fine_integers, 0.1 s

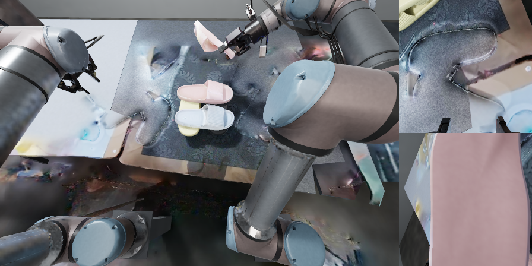R 674 -86 289, -17 79 -59, 42 -48 -77, 75. L 481 400 313, 16 -3 -99, -85 50 -15, 50. Camera 78 3 764, 44 1 -90, 2 -100 0
67428,-8635,28871,-21264,-5755,-609,7458,48057,40019,31270,-15071,26130,-1574,5035

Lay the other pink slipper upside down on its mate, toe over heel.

67431,-8636,28860,-21265,-5752,-612,3448,45981,41917,30766,-15384,25956,-934,5044
